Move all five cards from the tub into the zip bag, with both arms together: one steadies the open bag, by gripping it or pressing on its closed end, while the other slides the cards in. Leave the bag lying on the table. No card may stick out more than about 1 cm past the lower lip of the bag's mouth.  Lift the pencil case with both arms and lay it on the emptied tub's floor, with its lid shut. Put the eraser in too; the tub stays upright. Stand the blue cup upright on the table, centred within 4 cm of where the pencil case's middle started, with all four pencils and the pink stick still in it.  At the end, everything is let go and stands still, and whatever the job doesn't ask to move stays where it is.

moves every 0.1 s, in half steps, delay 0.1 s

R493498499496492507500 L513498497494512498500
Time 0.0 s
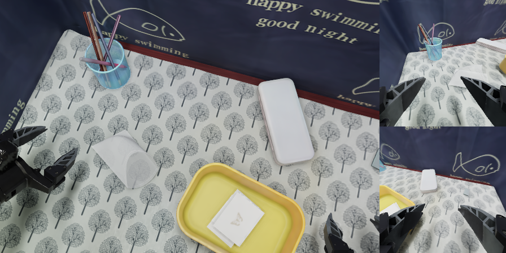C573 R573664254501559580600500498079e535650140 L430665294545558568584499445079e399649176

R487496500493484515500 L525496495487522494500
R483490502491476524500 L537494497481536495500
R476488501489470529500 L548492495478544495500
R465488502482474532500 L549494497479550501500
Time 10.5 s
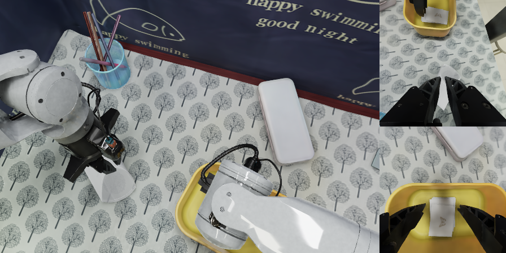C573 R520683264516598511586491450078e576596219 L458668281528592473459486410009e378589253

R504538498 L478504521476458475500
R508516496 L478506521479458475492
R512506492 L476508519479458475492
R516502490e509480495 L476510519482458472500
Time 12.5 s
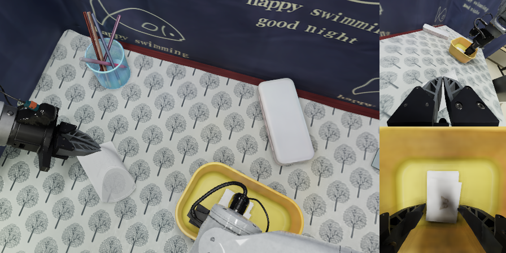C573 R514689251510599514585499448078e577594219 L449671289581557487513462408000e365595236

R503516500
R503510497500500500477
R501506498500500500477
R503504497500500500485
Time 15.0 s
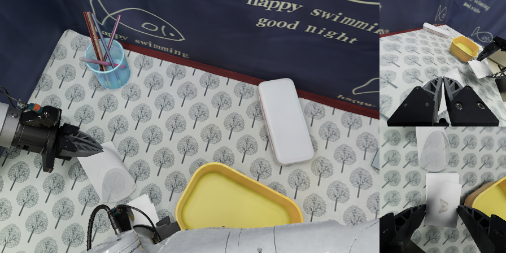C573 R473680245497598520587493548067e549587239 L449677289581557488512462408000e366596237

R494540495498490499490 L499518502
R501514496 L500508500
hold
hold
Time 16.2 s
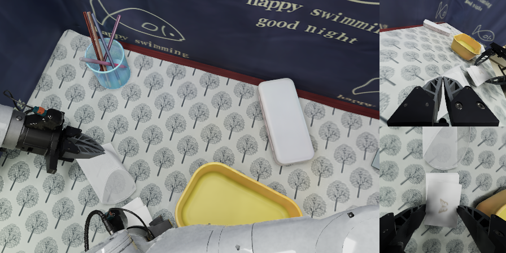C573 R470686247497598518584493553067e544590241 L449679290581557487513462408000e367597238

R475502536497500500490
R472500537494502501490
R471500541492502501490
R470500543492500501490
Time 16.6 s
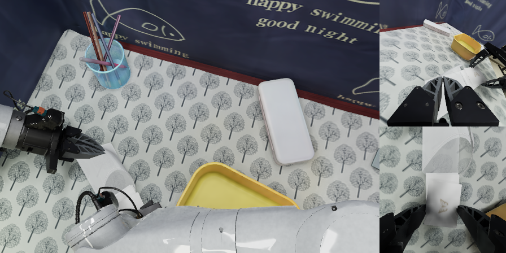C573 R466686255497599515584494554067e539591242 L449679290581557487513462408000e367597238

R471500544492500501490
R472498540493502502490
R475500536493502502490e477518502
R483500520496500502514e487516500
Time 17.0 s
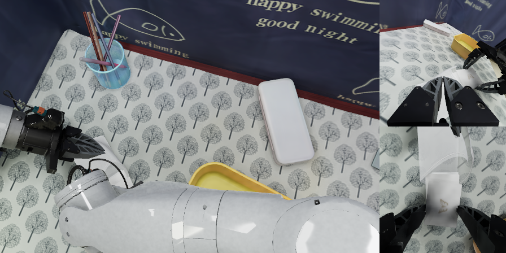C573 R461686263497599510584497554067e535592243 L449679290581557488513462408000e367597238

R492502506499502502512
R516508477500500503509
R534514456503500505500
R543520442501498506500
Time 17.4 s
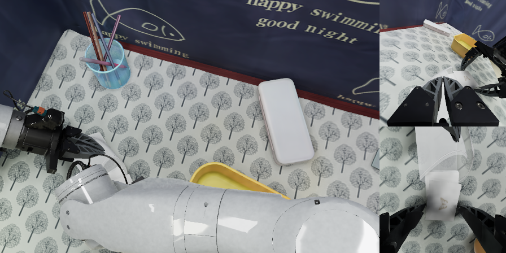C573 R463688260495599512585498553077e537594242 L449679290581557488513462408000e367597238

R539518444501498506500
R522512467500498503460
R507506485499500502460
R500500497499500502460
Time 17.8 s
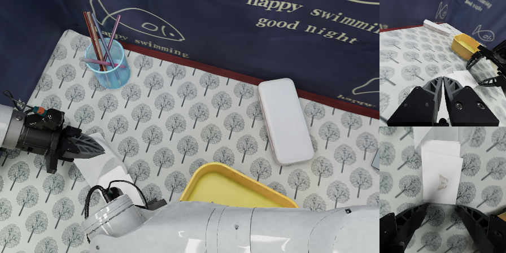C573 R468690253492599512584500554046e544595240 L449679290581557488513462408000e367597238

R500500497500500500479
R489500517500500500491
R478500533
R471496541
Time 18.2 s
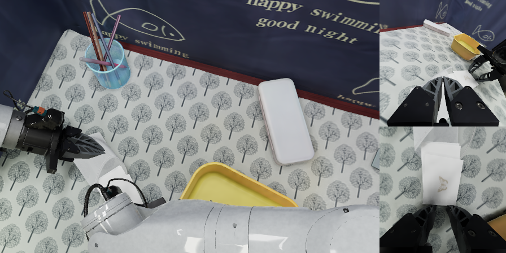C573 R467690256493599512584500554025e543595240 L449679290581557488513462408000e367597238

R470494540e472512505
R471490538e475512505
R472488537
R474492535
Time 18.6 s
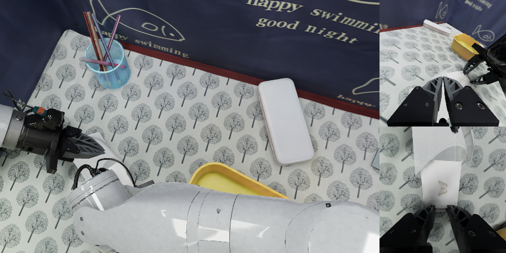C573 R461689264493599512584500554025e537596242 L449679290581557488513462408000e367597238

R474496535
R482498522
R492500506
hold
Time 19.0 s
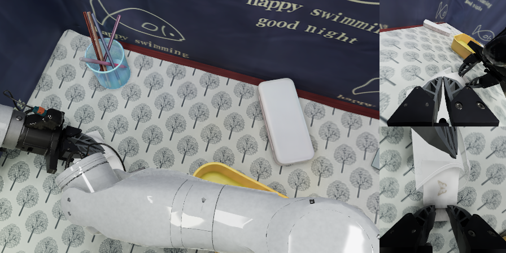C573 R458688269493599512584500554025e534596242 L449679290581557488513462408000e367597238

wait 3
R505488488 L496482505
R512476479 L495464509
R520472470 L484456523504498498500
R524474465 L473460530504496498500
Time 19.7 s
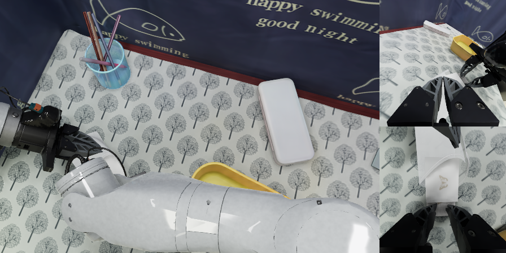C573 R460685264492599512584500554025e537595242 L448674291581557487512462408000e366596237

R525486461 L462478533501492498500
R525496464 L461492535501492498500
R516502477 L475500524
R508500494 L491500511
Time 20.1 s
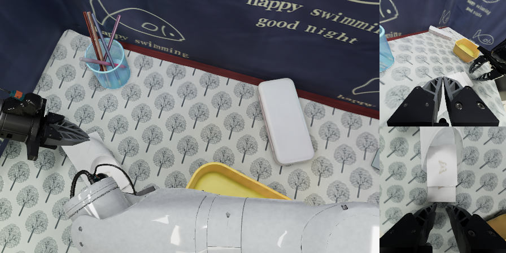C573 R464684257492599511584501554025e542593241 L441672296582557491516462409000e366595237

hold
hold
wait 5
R500506500500498500500 L487510510501500508500
R499512502498494499500 L475522518501502514500
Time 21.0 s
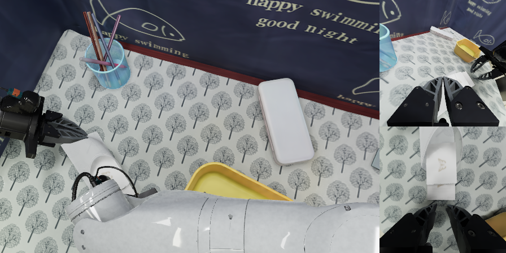C573 R464684258492599512584500554025e542593241 L440673297581558491517463409000e366596238

R499516502498492499500 L458536532504504524500
R499514502500494500500 L446550541504504529500
R498514499499494502500 L458554535503502521500
R498516499497494500500 L474556522501500514500
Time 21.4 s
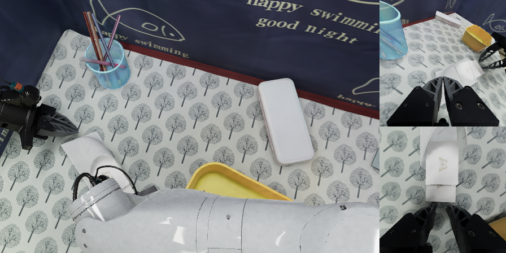C573 R464686258492599511581500559025e542594241 L432681304570571491520468407000e369597242

R500516500498494499500 L486550507501500508500
R499514502 L496542499
R488508511 L504524493
R478504523 L507510488
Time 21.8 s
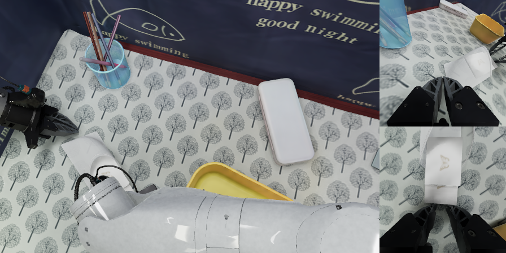C573 R464689260492599511580500560025e540596241 L430689304568573491521469407000e371599244

R470500533 L508502491
R469500534 L501502496
R470500533
R470500533
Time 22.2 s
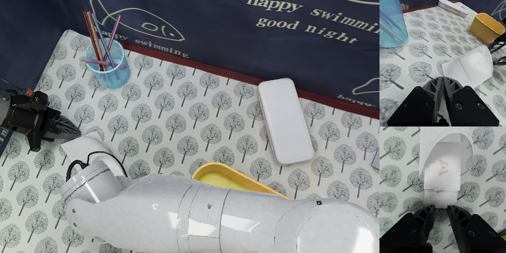C573 R459689266492599511580500561025e534596242 L431689303568573491521469407000e371599244

R473500530
R474500528
R477500525
R480500525e471490504
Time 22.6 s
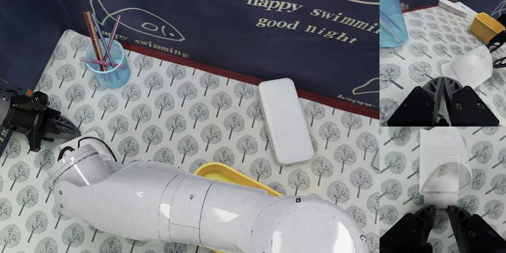C573 R454689272492599511580500561025e529597243 L431690303568573491521469407000e371599244

R482500522e472486503
R485500524
R490500512
R496502505
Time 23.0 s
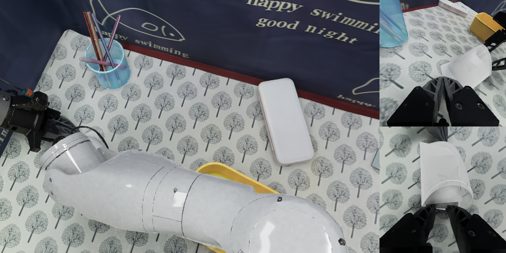C573 R451688276492599511580500561025e525595243 L431690303568573491521469407000e371599244

hold
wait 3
R512482482
R528466466500496500500
R533422473501488498500 L497470503
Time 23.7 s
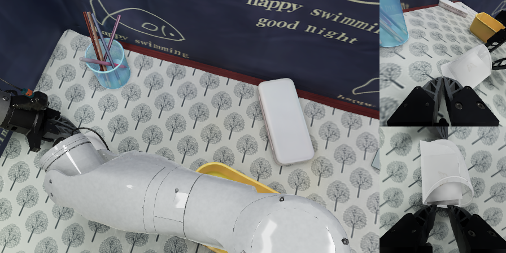C573 R454686272492599510579500561025e528592243 L431690303568573491521469407000e371598244

R530390483503484497500 L494440508499500504500
R558406514507476495500 L535422514501500508500
R593440535508470494500 L582420514501500511500
R615472546508472494500e583458475 L621438504501504508500
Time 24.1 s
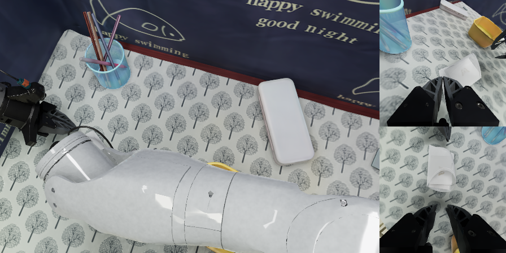C573 R466670273494599512567495574025e539581241 L436678304563577490525468409000e371595244

R615486546507472495500e565430471 L634458502501504508500
R628494549506472492500 L639470495500504510500
R631494551508472491500 L637470494501504511500e554522550
R627498548506474492500e551458467 L637476494500504510514e566528555
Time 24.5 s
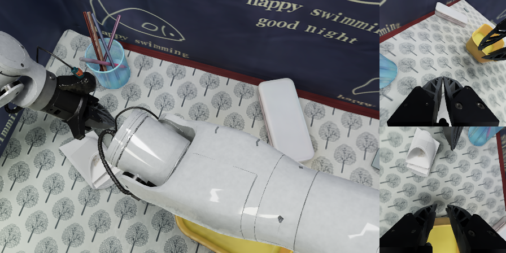C573 R489668283494599516548489587025e552572236 L462672304555583489527470409000e379596252

R622500544505472494500e531444469 L640484494498502509505
R630498553506472492500 L638496497498500512500
R630500553506474492500 L635502497498502512500
R628504552508474494504 L634510494498502512506
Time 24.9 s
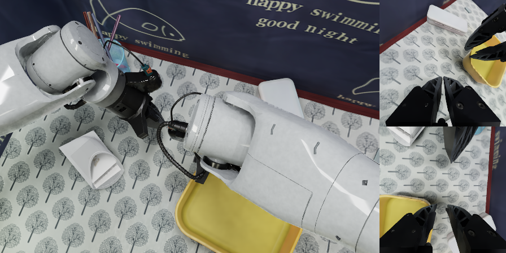C573 R512669292494598518527484595025e559565230 L490671302548587487529470409001e397600263

R625508549508474494500 L633516499498500512507
R627512548508474494506 L629524498497500510507
R624516548508474496505e534526484 L621530504500500513505
R625520546508474496507e536538488 L591526506500498510500
